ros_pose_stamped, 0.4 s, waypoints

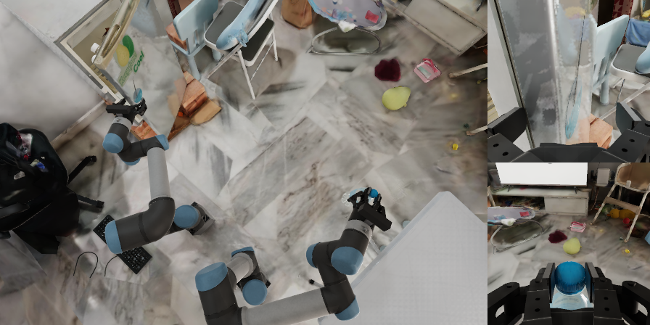R 560 -238 970, 90 11 -42, 12 -99 0, 28. L 213 789 750, 69 63 -37, 68 -73 1, 85. Camera 162 -10 1843, 18 18 -97, 71 -70 0
right_pose: {position: {x: 0.5597, y: -0.2376, z: 0.9701}, orientation: {x: -0.842, y: -0.052, z: -0.536, w: 0.033}}
right_gripper: {position: 0.0282}
left_pose: {position: {x: 0.2133, y: 0.7895, z: 0.7498}, orientation: {x: -0.768, y: -0.306, z: -0.526, w: 0.200}}
left_gripper: {position: 0.0850}

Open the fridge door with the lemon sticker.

right_pose: {position: {x: 0.5747, y: -0.0935, z: 0.8773}, orientation: {x: -0.820, y: -0.197, z: -0.523, w: 0.125}}
right_gripper: {position: 0.0000}
left_pose: {position: {x: 0.3033, y: 0.6767, z: 0.7529}, orientation: {x: -0.735, y: -0.375, z: -0.507, w: 0.250}}
